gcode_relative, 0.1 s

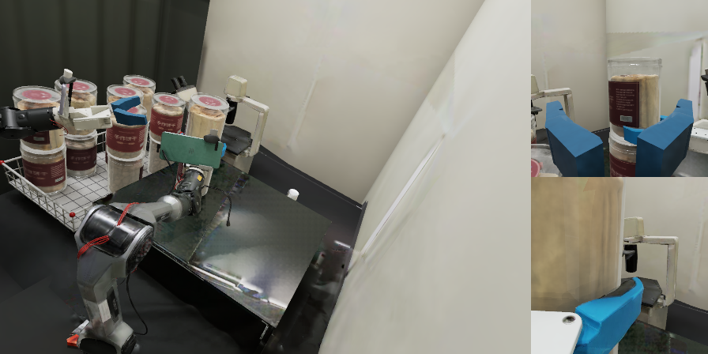R 502 -108 346, 87 48 10, 48 -88 -1, 107. L 383 33 423, 73 -63 27, -65 -76 -1, 119. Camera -252 -529 800, 84 21 -51, 39 -87 29

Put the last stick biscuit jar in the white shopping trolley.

T1 G91 G1 X-9.0 Y11.0 Z0.3 A-0.1 B0.0 C1.2 S84.5
T2 G91 G1 X2.1 Y-4.0 Z0.8 A-0.2 B0.0 C0.1 S120.2
